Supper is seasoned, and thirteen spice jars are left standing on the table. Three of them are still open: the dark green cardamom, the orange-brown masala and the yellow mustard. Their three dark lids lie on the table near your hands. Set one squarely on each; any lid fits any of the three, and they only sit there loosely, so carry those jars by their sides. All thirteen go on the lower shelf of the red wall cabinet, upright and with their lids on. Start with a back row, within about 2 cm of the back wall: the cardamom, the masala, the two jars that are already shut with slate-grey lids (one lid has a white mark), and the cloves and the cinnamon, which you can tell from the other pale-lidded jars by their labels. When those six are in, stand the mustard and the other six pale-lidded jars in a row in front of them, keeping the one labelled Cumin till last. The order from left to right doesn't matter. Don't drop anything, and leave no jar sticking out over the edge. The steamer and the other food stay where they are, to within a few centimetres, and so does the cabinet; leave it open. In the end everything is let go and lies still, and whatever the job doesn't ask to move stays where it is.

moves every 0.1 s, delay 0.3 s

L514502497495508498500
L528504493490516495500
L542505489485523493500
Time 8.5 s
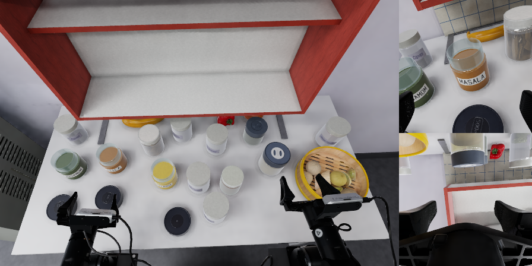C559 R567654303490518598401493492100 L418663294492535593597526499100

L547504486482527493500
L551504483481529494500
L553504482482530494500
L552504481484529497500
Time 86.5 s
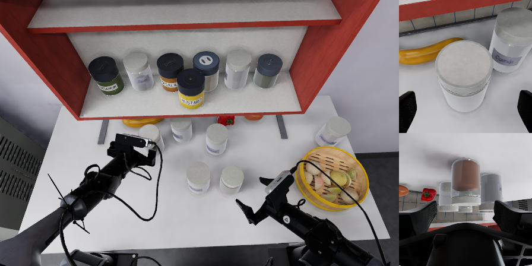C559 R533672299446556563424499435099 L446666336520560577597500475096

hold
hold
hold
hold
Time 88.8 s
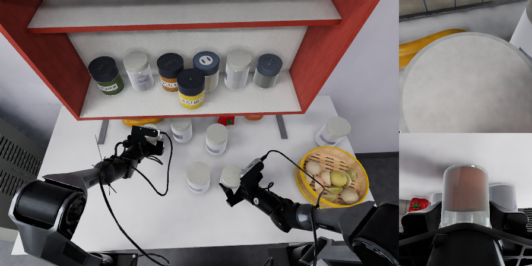C559 R520687314447558562424500435071 L449685353518564574597499477079

R501467507502502502490 L504469481501502500490
R501473507502501503490 L504470473
R501482506502501502490 L505476467499503500490
R499488504502501502490 L504487475498503500490
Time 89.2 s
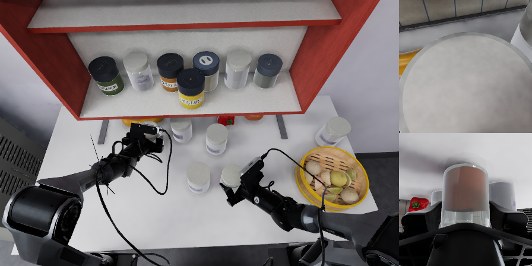C559 R520684314448560561424500435071 L449680354518562576597500477079

R498490504503500502490 L502496484
R498489505504500502490 L501500491
R497488505504500503490 L501501493
R497489505504500502490 L501501495
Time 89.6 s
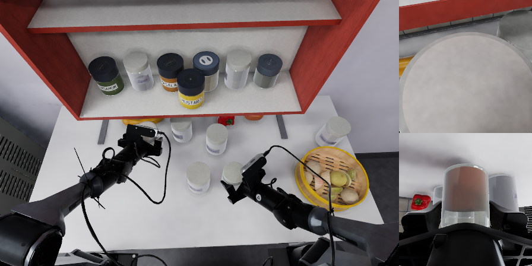C559 R521681314448560561423499436071 L451672347520561577597500475079

R498492504503500502490 L501501495
R499495502 L501501496
R500498501 L501500497
hold
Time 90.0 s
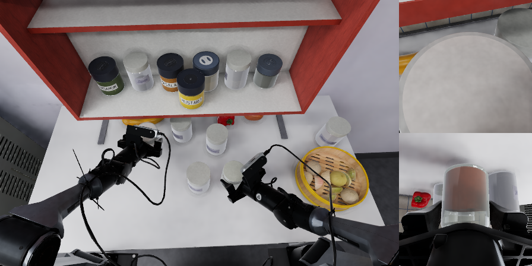C559 R520679315447559562423499436071 L451672346521562576597499474079

hold
hold
hold
R510486509500504500490 L503482494500501500490
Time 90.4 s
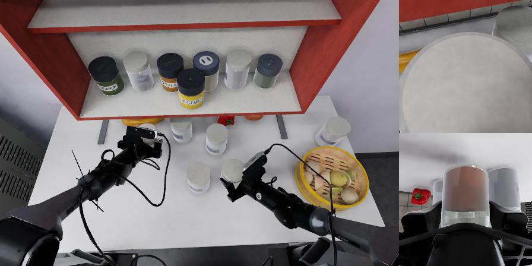C559 R520678316447557563423499436071 L451672345521562575596499474079

R520472519500508500490 L506463488500503500490
R531455530499514500490 L510440487500506501490
R537447535498518499490 L512424490501508500490
R542443537498522499490 L514420498501511500490
R544442537498524500490 L515422503500512499490
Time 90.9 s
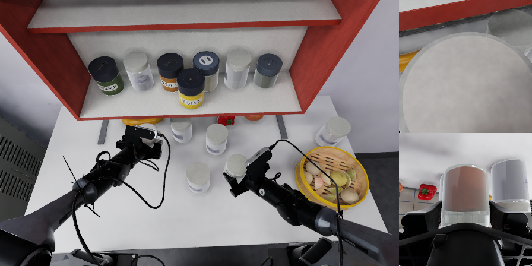C559 R524672320450556566420500440072 L452665342522563574596500472079

R545443538498528500490 L513437516500511500490
R547443540498531500490 L511450526500510500490
R549446545498535500490 L511466543500509500490
R550452549497537500490 L512477556499509500490
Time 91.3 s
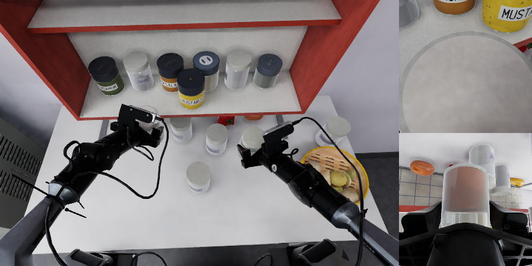C559 R535652333466555576408499460072 L457640342531562572592500460079

R548465553497540500490 L511490559499509500490
R548474555497541500490 L509499556499509500490
R544490551497538500490 L507511542500508500490
R540501545497535499490 L506518531500507499490
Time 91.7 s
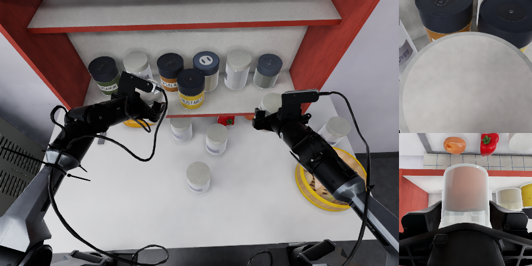C559 R549633350495555583400497496072 L461628356538562569587500451079

R532515533498526498490 L504521518500504499490
R526524523498520498490 L502519512
R518527511498512498490 L499510508
R513525504499508498490 L498505507
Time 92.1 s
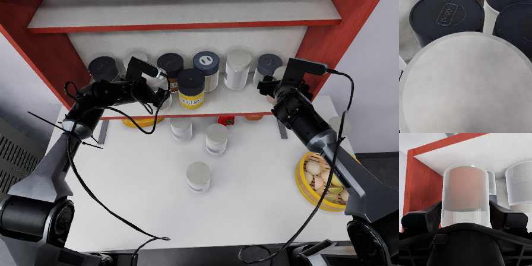C559 R559629368526557578406496534072 L463633369543564564583500444079

R509515499499505498490 L498502506
R507508498499503497490 L498500506
R506503498499502497490 L498500505
R506502498499502497490 L498501505
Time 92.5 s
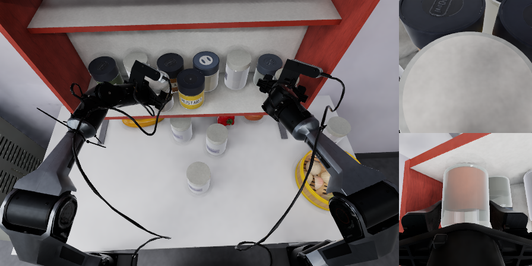C559 R563637373535558574411496545072 L464637370545564563582500442079

R506503497499502497490 L498500505
R507503497498502497490 L498500503
R506502497498502497490 L499500502
R505501498499502498490
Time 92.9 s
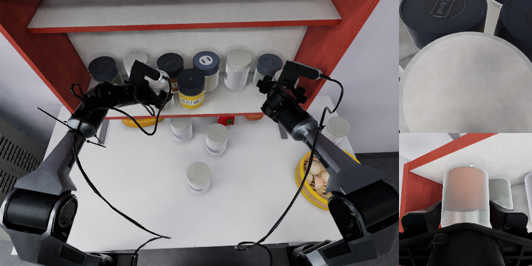C559 R563638374535557574411496545072 L464637371545563564582500443079

R504501498
R502500499
hold
hold
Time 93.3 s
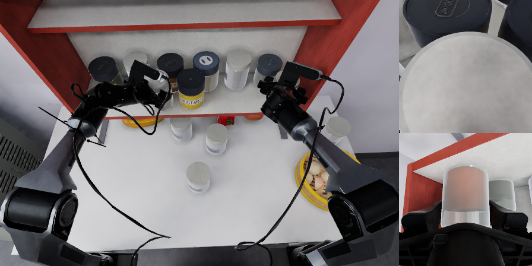C559 R564639373537557573411498546072 L463637371544563564582499443079

hold
hold
R499500500500500500514 L500499500501501500514
R499500500500500500511 L500499500501501500510
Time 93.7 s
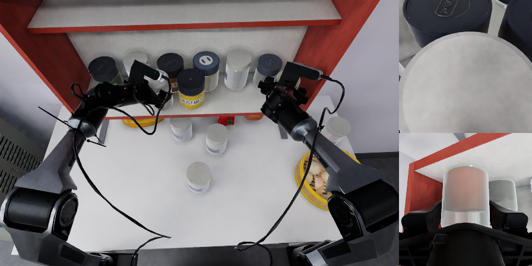C559 R565639373538557573412499547072 L463637371544563564582499443079

R500500500500500500509 L500499500500500500508
hold
R499502499
R499502499 L500502499
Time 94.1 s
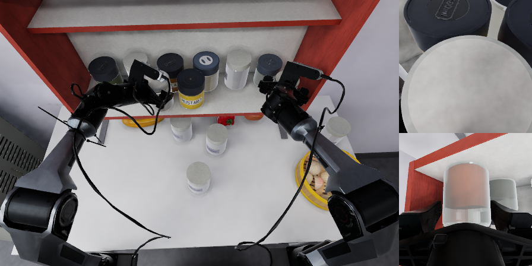C559 R565638373538556574412499547082 L464637372545562564582500443089

R493495490 L493493490
R488488481 L486485481
R487485473498499501500 L483482473
R487487470496498500500 L484484468
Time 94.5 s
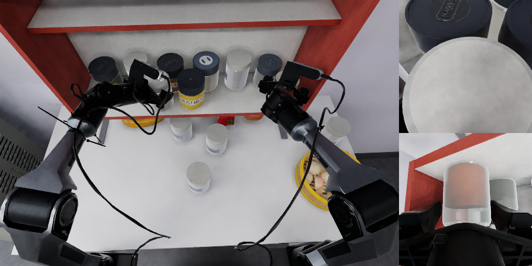C559 R565638373538556574412499547082 L463636372545562565582500443089

R495493467492494499500 L489495459497500501500
R500498466488490497500 L493503452496499502500
R512505465484485496500 L501517438496499503500
R522509465481482496500 L508527428496499503500
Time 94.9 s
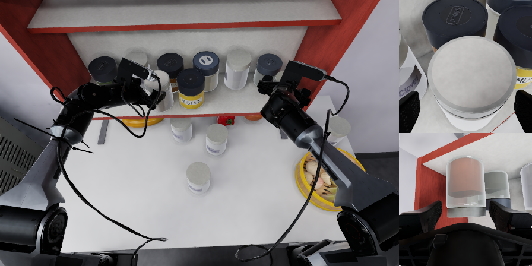C559 R561631366536556575411497546082 L459629365544560566583500444089

R534515468481482497500 L515537423498500502510
R537518473482482499500 L517541423500501501510
R541521479485483501500 L519545426502504500506
R543521483487484502500 L520547428502507499500
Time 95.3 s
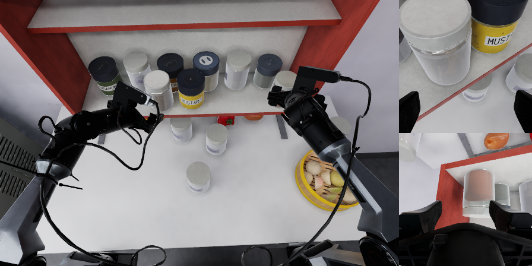C559 R565630356530565570406505535082 L458632347542564565584500445089

R544522485489484503517 L522550432503510497500
R545521487490484503517 L523552434504513496500
R547522488493484504510 L526551447504514495500
R548524489494483504500 L529549459504513494500
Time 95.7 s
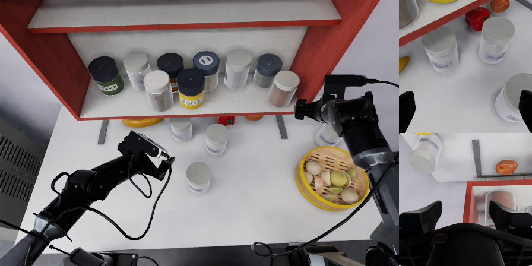C559 R583635347518578560402510516086 L466648319545563562580501440098

R550527490496481505500 L529538482503509495500
R550528490497480506500 L527532499502505496500
R552529492502477506500 L519519503501504498500
R553531494505476506500 L510511500500503499500
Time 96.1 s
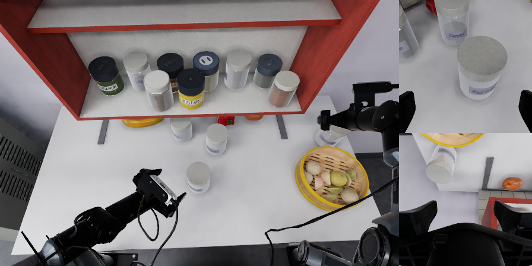C559 R600641342506583555400507500099 L475664302557558558571500430098

R546534499508476505500 L503506498
R539537504510477505500 L500506497
R522538514509483504500 L499506497
R510537521507489503500 L499506497
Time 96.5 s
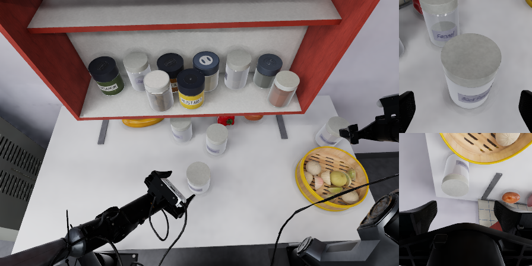C559 R619651339488583554403501478099 L481669303560556557569499428098

R501525517505494502500 L499505498
R500512512503498501500 L499504499
R500504507 L499502499
R499503504
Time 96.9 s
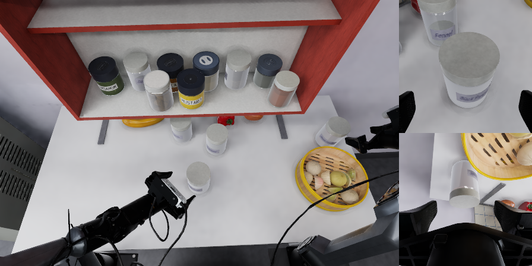C559 R627663342475579557408499461099 L481670303560556556569499427098

R500503504
R500503504
R499503503
R500502502
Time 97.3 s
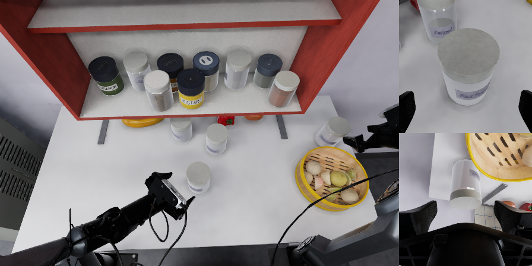C559 R627665343475578557408500460099 L481671303560557556568499427098

hold
hold
hold
hold
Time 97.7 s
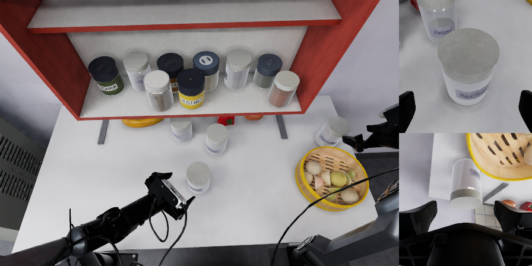C559 R627665344474577558408499460099 L481671303560557556568499427098

hold
R496511509 L511508509
R493523519 L521515517
R490533527 L530520525
R489538530 L535519530
R490534528501500500500 L533516528502500498500
R492529525 L530514525502500498500
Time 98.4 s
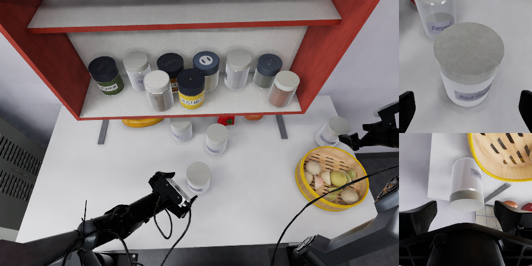C559 R626669348474577558408499460099 L484676305559559555568499427098

R494521518 L522510520
R495515513 L518507515
R498508506500500500460 L511502510502500498460
R500503503500500500460 L507499506501500498460
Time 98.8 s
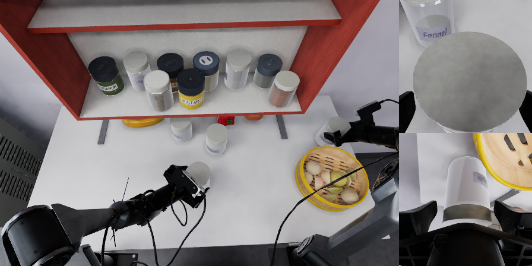C559 R622681357474577558409500459099 L493683313560559555568499427098

R500492500500500500460 L504489504501500499460
R500484500500500500460 L503481503501500499460
R497475499500501500460 L500473505501499499460
R495467499500501499460 L499465507502498498460
